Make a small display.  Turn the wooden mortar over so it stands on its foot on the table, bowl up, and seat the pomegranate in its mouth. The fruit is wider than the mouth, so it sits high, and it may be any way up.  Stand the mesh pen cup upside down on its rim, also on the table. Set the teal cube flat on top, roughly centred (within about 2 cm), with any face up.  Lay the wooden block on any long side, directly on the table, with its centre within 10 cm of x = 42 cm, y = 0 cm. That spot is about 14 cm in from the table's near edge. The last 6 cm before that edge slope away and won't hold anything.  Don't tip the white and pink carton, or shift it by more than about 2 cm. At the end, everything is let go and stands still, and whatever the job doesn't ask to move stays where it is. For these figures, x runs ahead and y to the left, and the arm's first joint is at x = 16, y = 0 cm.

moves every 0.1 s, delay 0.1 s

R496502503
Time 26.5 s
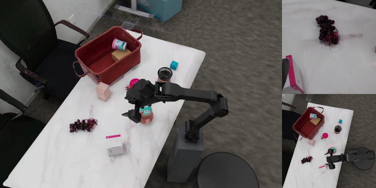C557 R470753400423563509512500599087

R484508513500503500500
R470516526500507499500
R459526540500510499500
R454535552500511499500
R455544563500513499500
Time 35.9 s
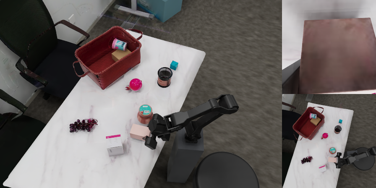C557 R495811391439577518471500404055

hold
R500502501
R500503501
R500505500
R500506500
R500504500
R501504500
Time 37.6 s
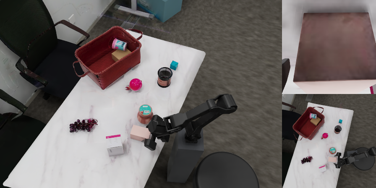C557 R495815391439577518471499404086

hold
hold
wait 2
R502490500
R503481499
R506467500
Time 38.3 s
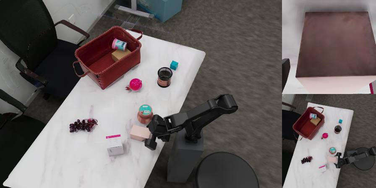C557 R495813391439577518471500404086

R508459500
R515460510501503505500
R521465520501505510500
R520476520501505509500
R515482516501504507500
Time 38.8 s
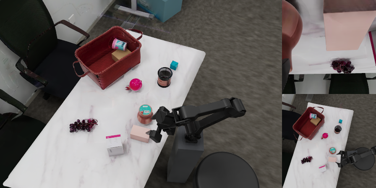C557 R501796395434573521467498406086

R508491507501502504500
R503496502
R500500500
hold
hold
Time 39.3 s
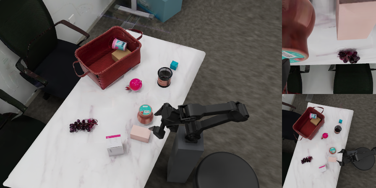C557 R504792399431568524464497407086

hold
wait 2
R500502503500500502500
R501505512502503507500
R502509524505507513500
R504512532508510516500
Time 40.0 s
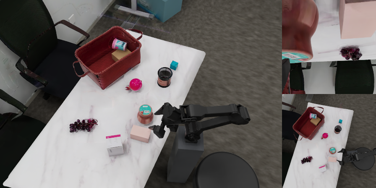C557 R505793402427563527462496408086

R505513533510510516500
R505510529510509514500
R503506520508507510500
R501502508504503504500
hold
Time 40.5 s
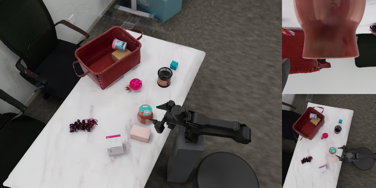C557 R506797415420539545450498413086

hold
hold
hold
R497502502
R493505505
R491506506
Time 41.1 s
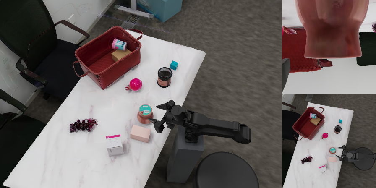C557 R506797416420539546449498414086

R490506505
R491506505
R492504505
R493504503
R494504503
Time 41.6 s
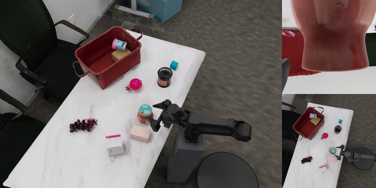C557 R501800419420539546449498414086

R495504503
R495504503
R495503502
R496503502
R497502502
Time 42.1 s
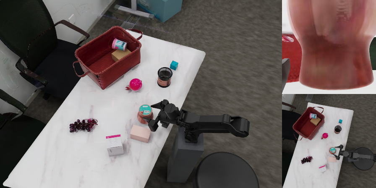C557 R499803420421541546449498414086

R497502502
R497503502
R496502502
R496503502
R496502502
